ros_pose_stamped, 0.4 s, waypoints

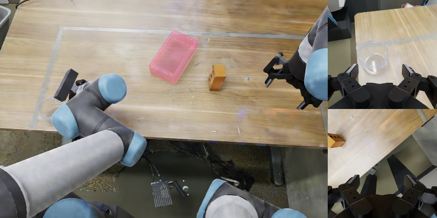R 323 -249 302, -5 1 -100, -66 -75 3, 85. L 369 379 93, 16 69 -71, 97 -23 0, 85. Camera -11 48 896, 42 0 -91, 4 -100 2
right_pose: {position: {x: 0.3235, y: -0.2490, z: 0.3022}, orientation: {x: 0.934, y: -0.356, z: -0.026, w: 0.004}}
right_gripper: {position: 0.0849}
left_pose: {position: {x: 0.3686, y: 0.3786, z: 0.0928}, orientation: {x: -0.724, y: -0.574, z: -0.298, w: 0.239}}
left_gripper: {position: 0.0850}

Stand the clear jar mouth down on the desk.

right_pose: {position: {x: 0.3234, y: -0.2489, z: 0.3021}, orientation: {x: 0.934, y: -0.356, z: -0.026, w: 0.004}}
left_pose: {position: {x: 0.3578, y: 0.3922, z: 0.0921}, orientation: {x: -0.681, y: -0.626, z: -0.280, w: 0.257}}
